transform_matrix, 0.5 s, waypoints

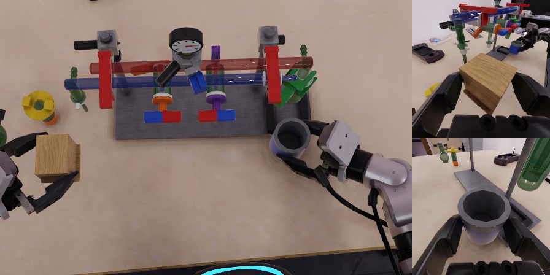R 322 -125 57, 49 81 -33, 85 -52 -1, 58. L 289 227 169, 57 -77 -27, -80 -60 2, 71. Camera 82 29 927, 28 -2 -96, -6 -100 0
right matrix: 0.179 0.855 0.487 0.322 0.281 -0.519 0.807 -0.125 0.943 -0.008 -0.333 0.057; gripper: 0.058
left matrix: 0.172 -0.801 0.573 0.289 -0.205 -0.598 -0.775 0.227 0.963 0.016 -0.267 0.169; gripper: 0.071

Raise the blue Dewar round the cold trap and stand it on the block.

right matrix: 0.184 0.848 0.496 0.325 0.284 -0.529 0.799 -0.130 0.941 -0.006 -0.339 0.058; gripper: 0.017
left gripper: 0.029
